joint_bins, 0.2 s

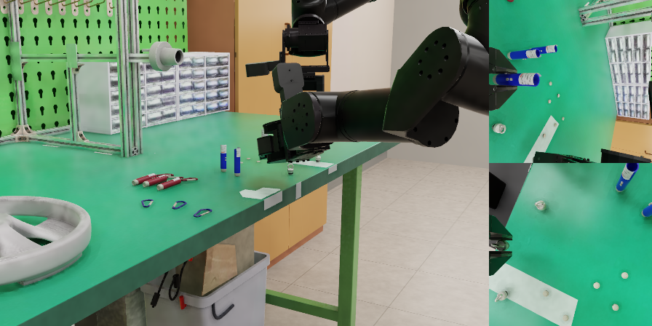R joints -76 -25 106 -85 -144 47 -57, 384 -73 66, -1 -1 -100, 42 -91 0, 12. L joints 17 28 -24 -109 15 12 -9, 406 72 62, 73 -59 -35, -63 -78 0, 13. Camera -173 1087 297, 51 -83 -22, -85 -53 0

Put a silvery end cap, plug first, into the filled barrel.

129 128 123 121 107 100 108 0 128 128 128 128 128 128 128 0
